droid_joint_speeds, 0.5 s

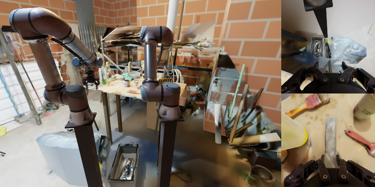R joints 84 -59 98 -129 -89 57, 631 -237 937, -1 0 -100, 89 46 0, 47. L joints 70 -97 136 -128 -90 -8, 377 311 1002, 0 0 -100, 19 98 0, 87. Camera -806 -23 1443, 92 -9 -39, -10 -100 -1

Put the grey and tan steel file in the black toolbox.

[0.10, -0.09, -0.10, 0.19, 0.00, -0.10, 0.91, 0.00, 0.00, 0.00, 0.00, 0.00, 0.00, 0.01]
